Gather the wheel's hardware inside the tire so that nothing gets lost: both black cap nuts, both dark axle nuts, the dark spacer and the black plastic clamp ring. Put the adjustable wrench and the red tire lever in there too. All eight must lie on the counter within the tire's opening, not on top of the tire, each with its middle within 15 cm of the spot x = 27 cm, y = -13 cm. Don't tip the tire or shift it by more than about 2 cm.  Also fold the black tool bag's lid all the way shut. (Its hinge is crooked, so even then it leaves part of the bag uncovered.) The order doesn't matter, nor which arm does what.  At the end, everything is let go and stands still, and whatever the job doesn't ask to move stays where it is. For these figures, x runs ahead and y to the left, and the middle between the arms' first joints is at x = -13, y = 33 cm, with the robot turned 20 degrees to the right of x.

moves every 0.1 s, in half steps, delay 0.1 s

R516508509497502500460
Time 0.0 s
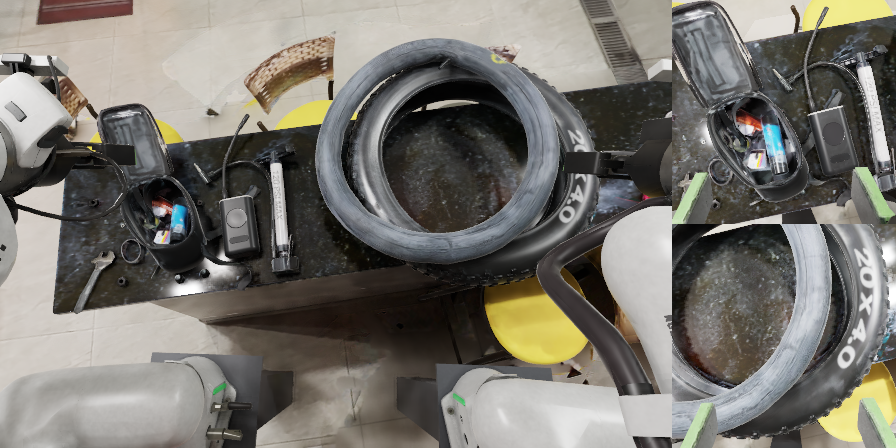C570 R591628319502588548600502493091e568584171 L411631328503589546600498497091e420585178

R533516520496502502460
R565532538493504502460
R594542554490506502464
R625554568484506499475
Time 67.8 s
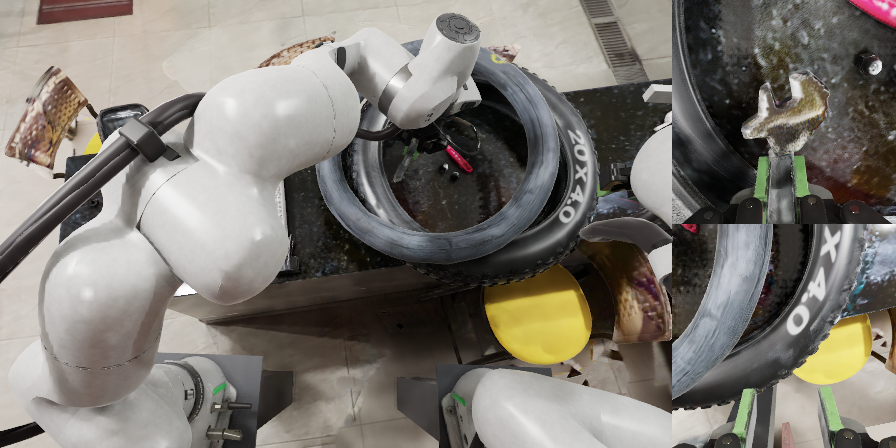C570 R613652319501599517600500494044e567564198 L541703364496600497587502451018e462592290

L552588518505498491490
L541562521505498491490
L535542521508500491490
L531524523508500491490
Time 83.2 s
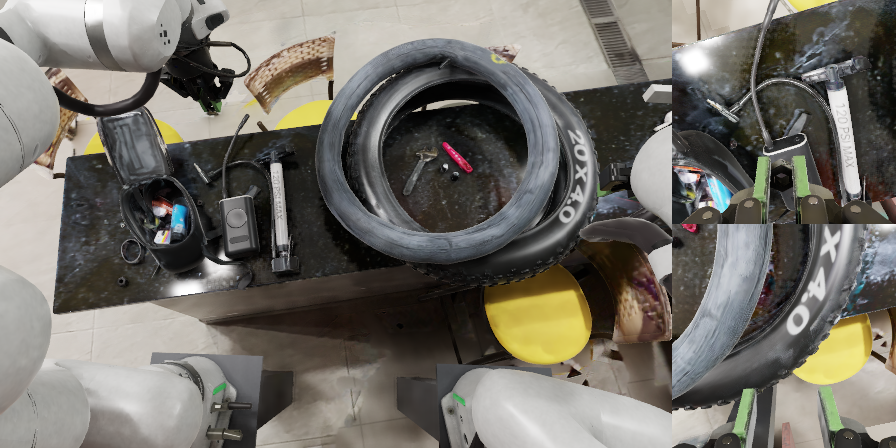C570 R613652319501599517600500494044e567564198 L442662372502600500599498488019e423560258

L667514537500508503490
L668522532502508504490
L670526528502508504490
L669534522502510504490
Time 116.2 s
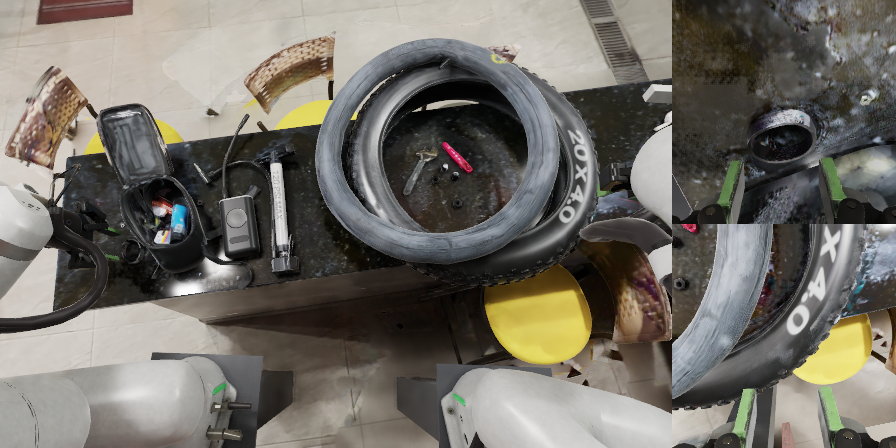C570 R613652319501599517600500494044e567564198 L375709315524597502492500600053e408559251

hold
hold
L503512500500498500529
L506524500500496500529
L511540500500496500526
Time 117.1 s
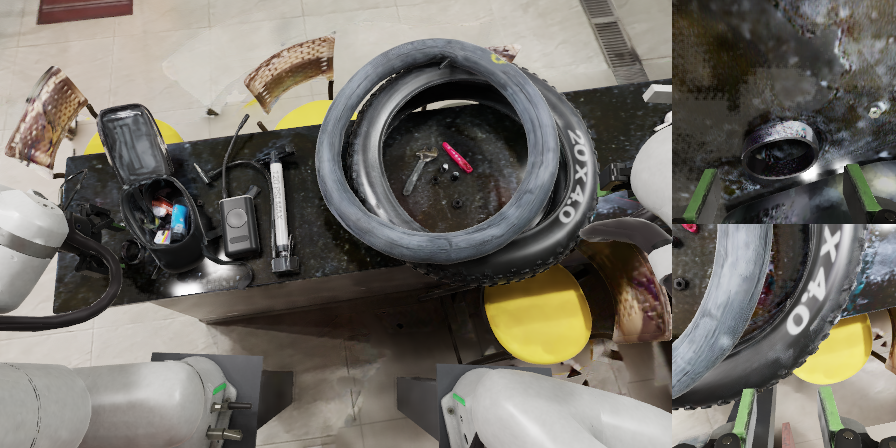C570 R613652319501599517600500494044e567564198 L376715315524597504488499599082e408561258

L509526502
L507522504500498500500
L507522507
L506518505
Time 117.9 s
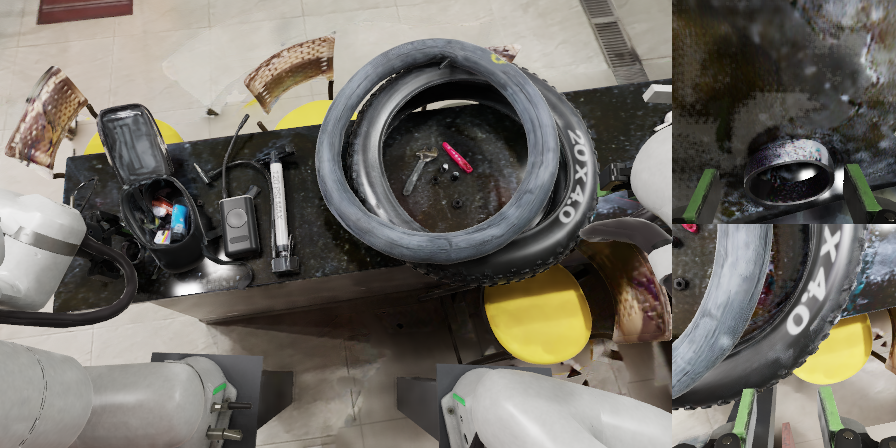C570 R613652319501599517600500494044e567564198 L378721314524597503486500599082e409563265

L502506510
L502504510
L502502510
L502502507
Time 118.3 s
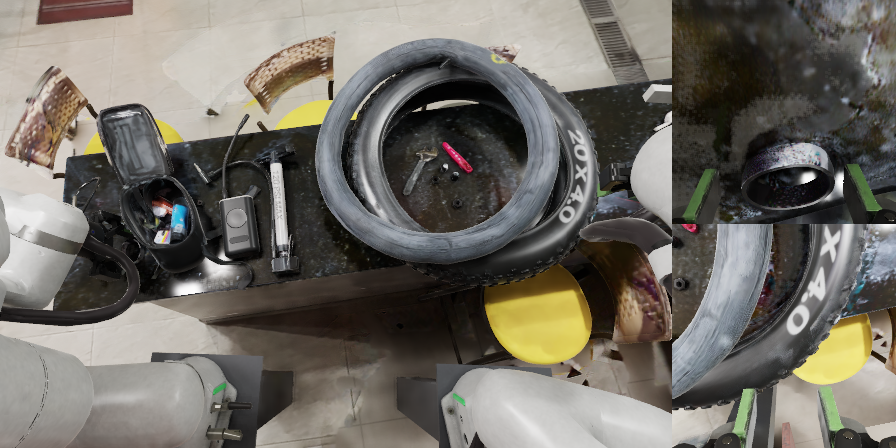C570 R613652319501599517600500494044e567564198 L378722315524597503486500599082e409563267

hold
hold
hold
hold
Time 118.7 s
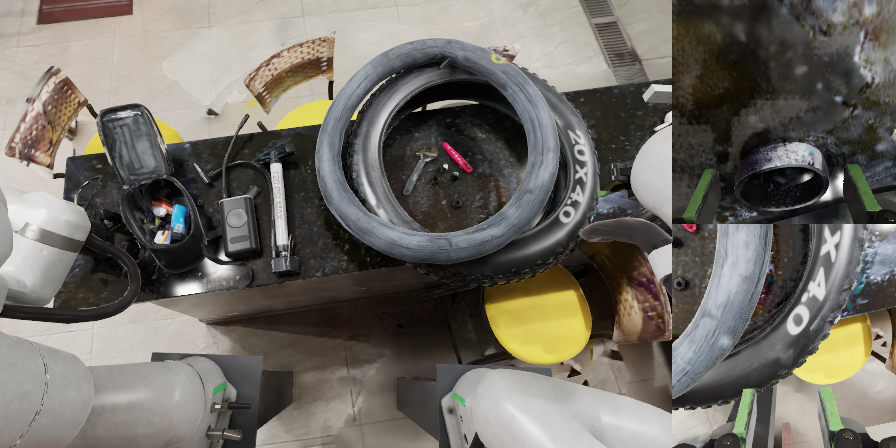C570 R613652319501599517600500494044e567564198 L378723316524597503487500599082e409563268

hold
hold
hold
L501498499500498500460
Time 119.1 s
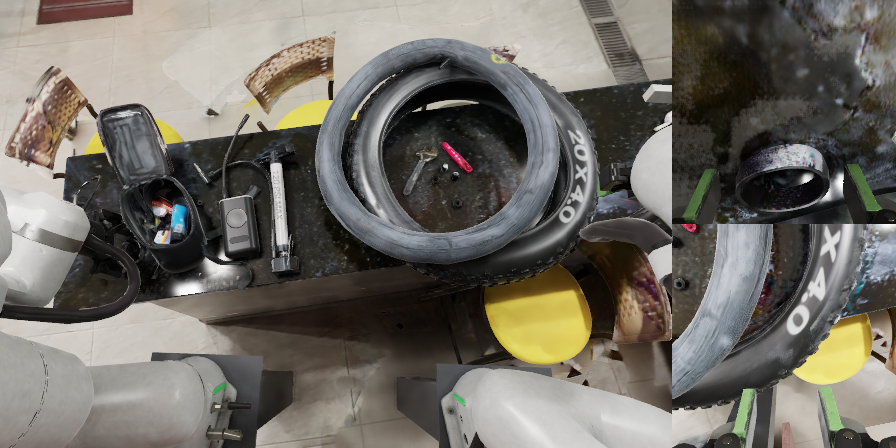C570 R613652319501599517600500494044e567564198 L378723316524597503486500599082e409563268

L501498499500498500460
L501498499500498500460
L501498499500498500460
L501498499500498500460
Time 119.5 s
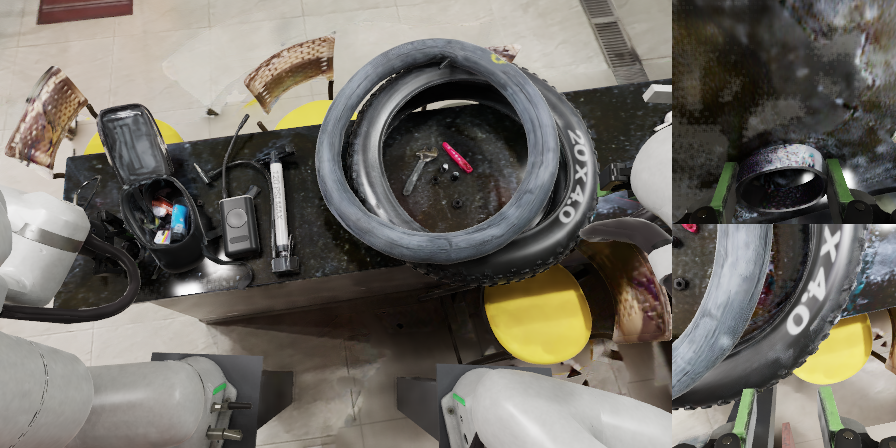C570 R613652319501599517600500494044e567564198 L378723316524597503486500599059e409563268

L501500499500500500460
L501500499500500500460
L501500499500500500460
hold
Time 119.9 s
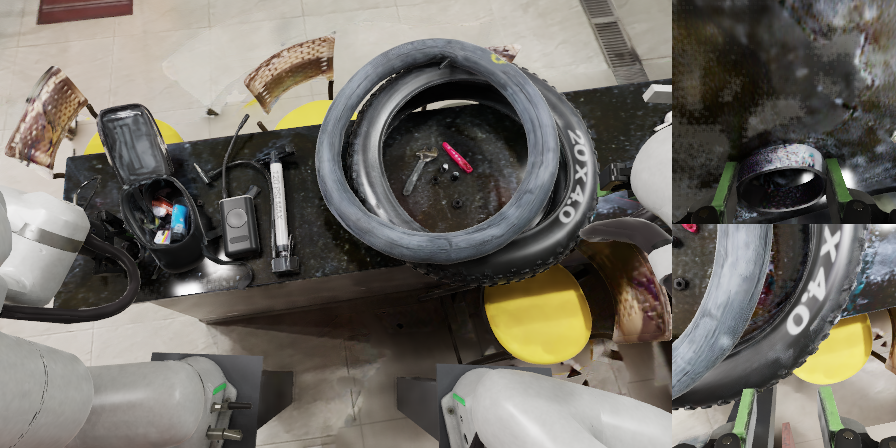C570 R613652319501599517600500494044e567564198 L378723316524597503486500599059e409563267

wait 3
L499482499
L494466497
L489430498
L487398499
L496368499501502496490
L504348498503504494490
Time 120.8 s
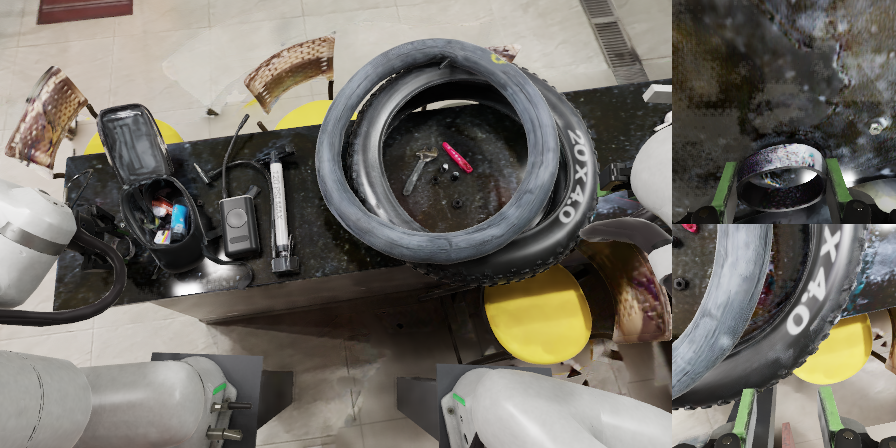C570 R613652319501599517600500494044e567564198 L375715316522598502488501599059e408561259

L516332504504508496490
L524322509504512496490
L543320521503518500490
L558320526501524501490
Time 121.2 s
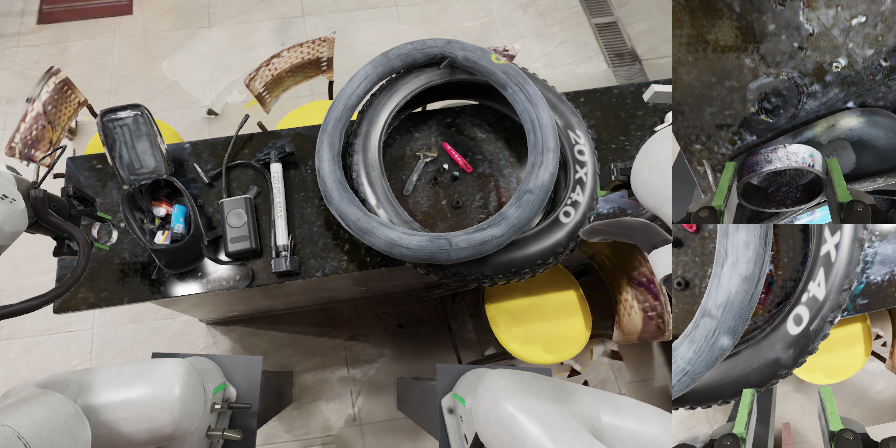C570 R613652319501599517600500494044e567564198 L377693319524597503494498600059e410558236

L579336535500532503490
L594350540499538504490
L612372546497544506490
L625388550496548507490
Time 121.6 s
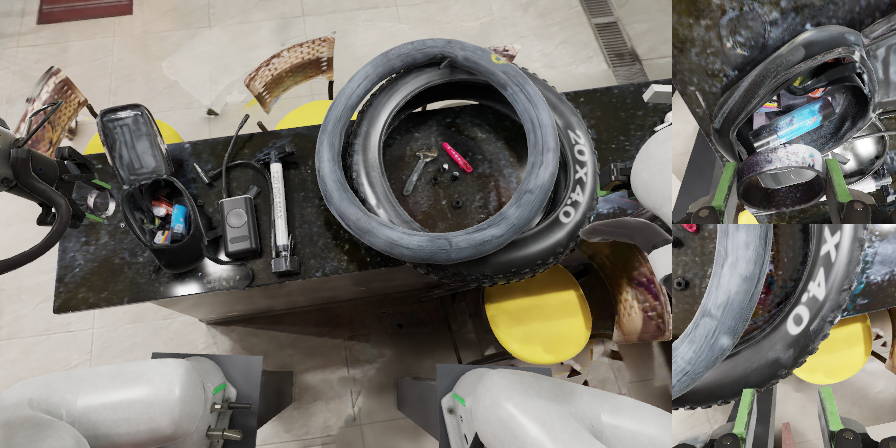C570 R613652319501599517600500494044e567564198 L389669326525597503511494599059e414560221

L638410553496552507490
L645424555496552504490
L652442556497554503490
L655454556497558503490
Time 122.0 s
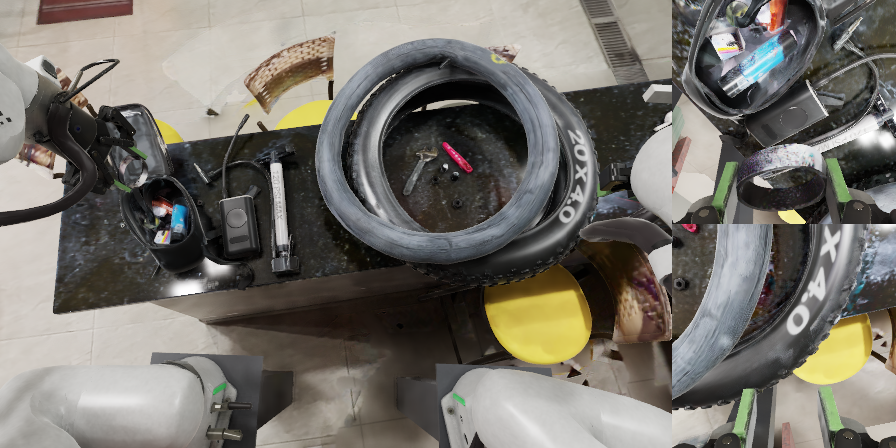C570 R613652319501599517600500494044e567564198 L411655334522598499537493593059e414560220

L658470555496562504490
L661482555496564504490
L664494552496564504490
L665502551496564504490
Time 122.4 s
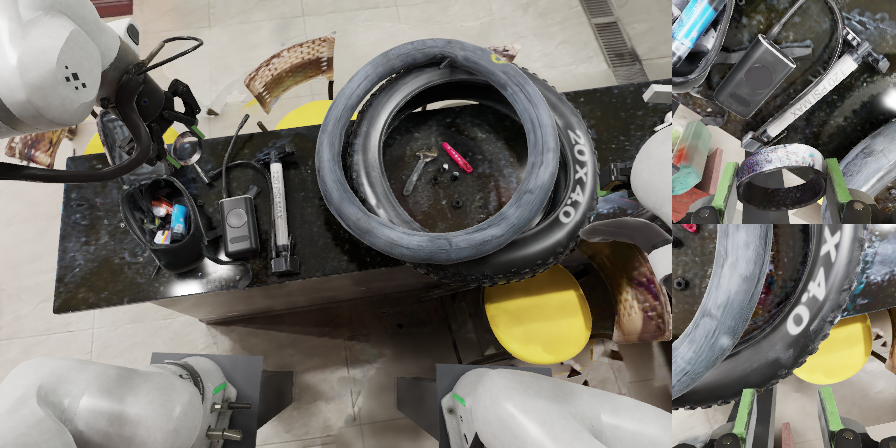C570 R613652319501599517600500494044e567564198 L437651342519598495563492577059e415558228

L665512548497566506490
L665520548499566504490
L668530545499566504490
L669538546502566504490
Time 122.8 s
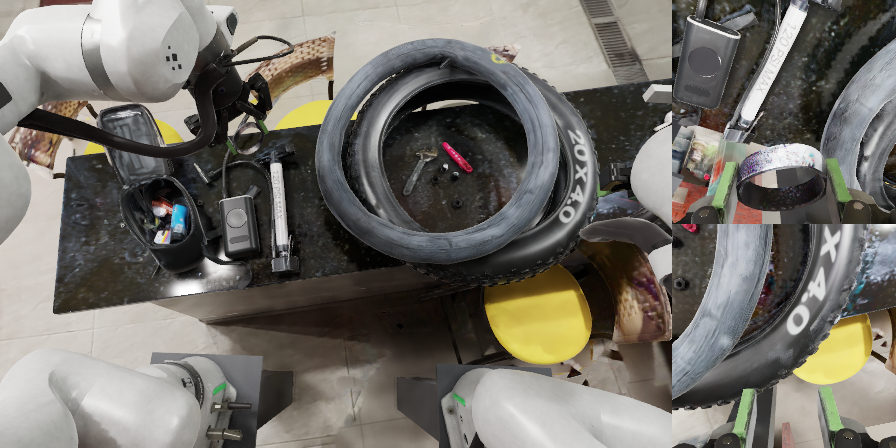C570 R613652319501599517600500494044e567564198 L463652346514599491585493553059e420558240

L670548542502568504490
L670556539502568504490
L666566535503568506490
L663572533505568507490
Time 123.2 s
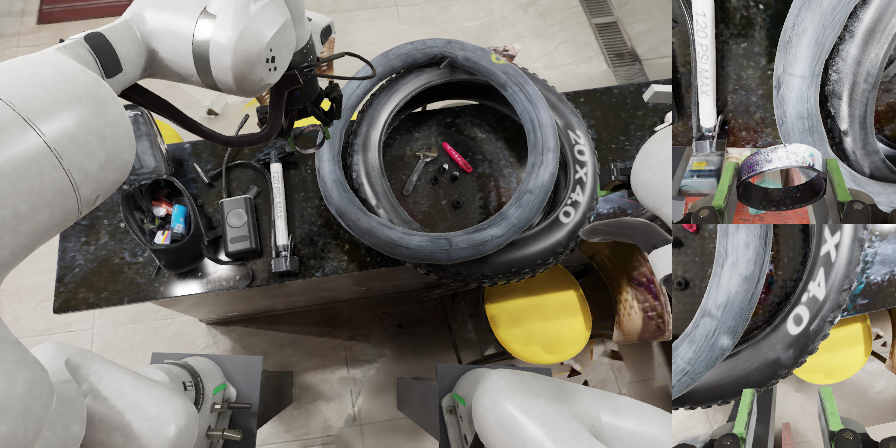C570 R613652319501599517600500494044e567564198 L493659348510599488598493517059e430560255

L658580528505566507490
L657586524505566507490
L654596519506566505490
L651602513507564507490
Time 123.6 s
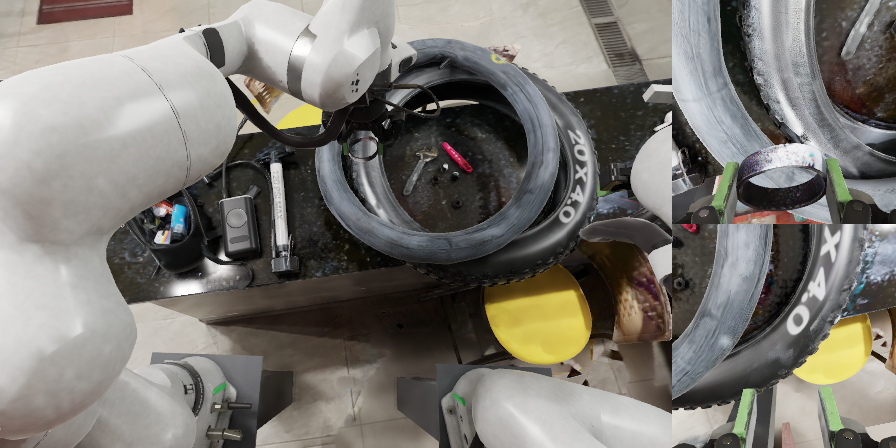C570 R613652319501599517600500494044e567564198 L514669348505599488599494488059e439565267

L646612509506562505490
L642618505506560505490
L632630504506558505490
L625638503506556505490
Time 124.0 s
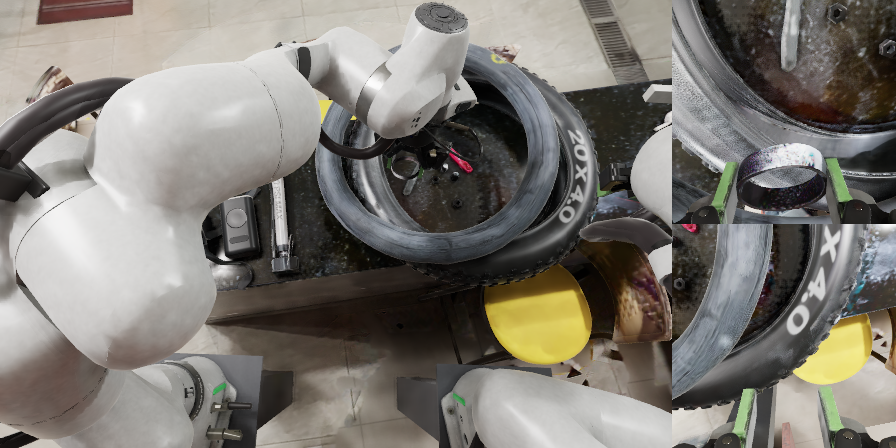C570 R613652319501599517600500494044e567564198 L535685345500600491591496459059e451574277

L608640504506548505490
L594640504504540504490
L570626510504530504490
L552612515504524504490
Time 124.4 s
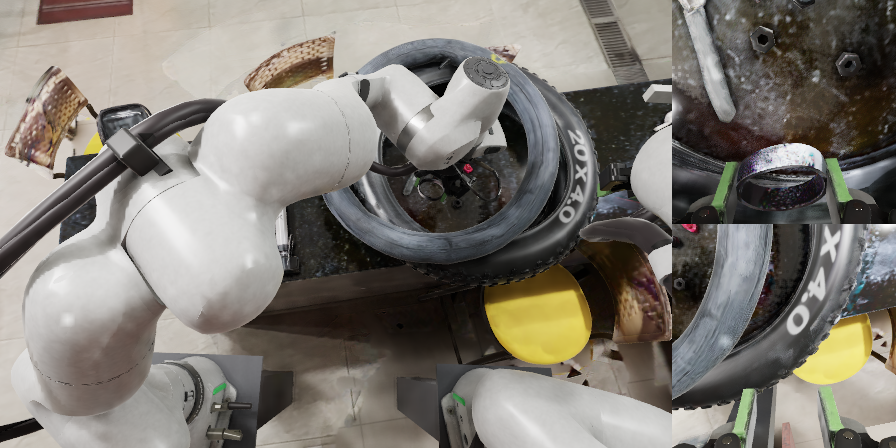C570 R613652319501599517600500494044e567564198 L551704341497600492579498439059e463587284

L533588520503516503490
L521568522503512503490
L511548524503508503490
L507536522504506504490
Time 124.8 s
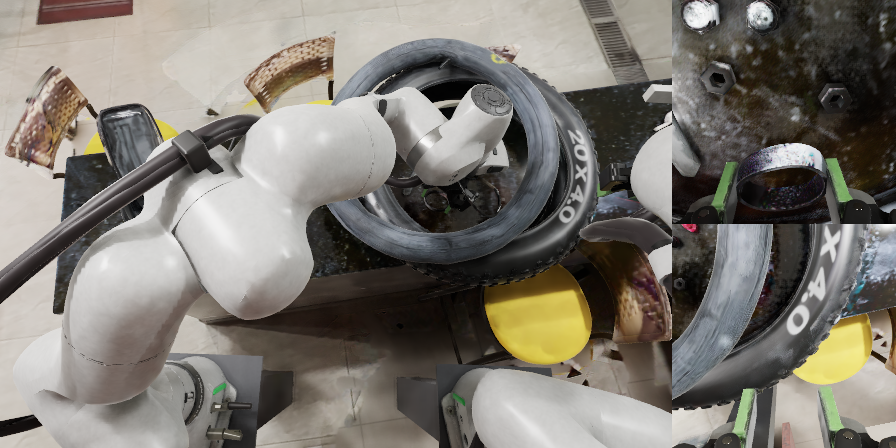C570 R613652319501599517600500494044e567564198 L556717340497600492575497434059e469596288

L504528520506506503490
L502524518506506503490
L501518517504506504490
L499516516504504504490
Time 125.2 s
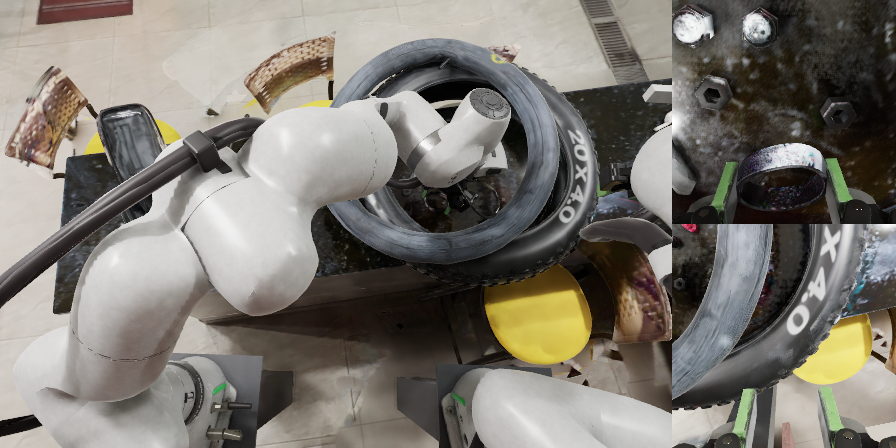C570 R613652319501599517600500494044e567564198 L557720341497600492575497433059e470598289

L499514516504504504490
L499512516504504504490
L499512516504504504490
L499512513504504504490
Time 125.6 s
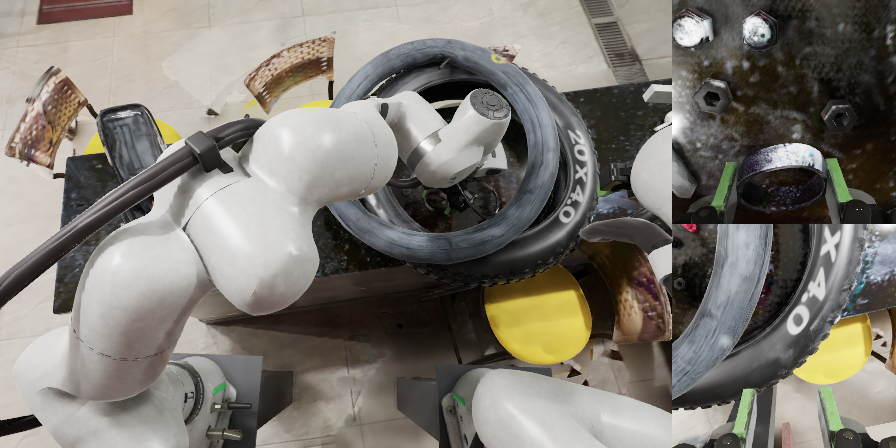C570 R613652319501599517600500494044e567564198 L557720342497600493574498433059e470598289

L499508510
L497504506
hold
L497498500
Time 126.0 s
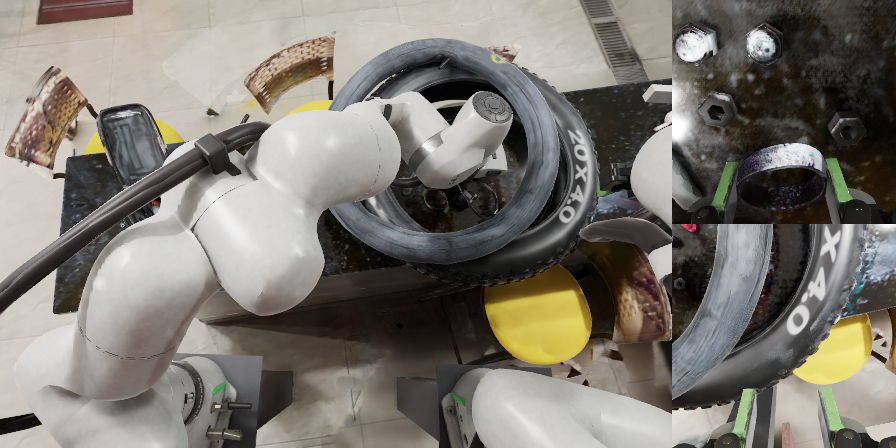C570 R613652319501599517600500494044e567564198 L557722343495600495573500432059e471600289

L496496499
L497498497
L496498496
L496498496
L496498496
L497498497
L497498497
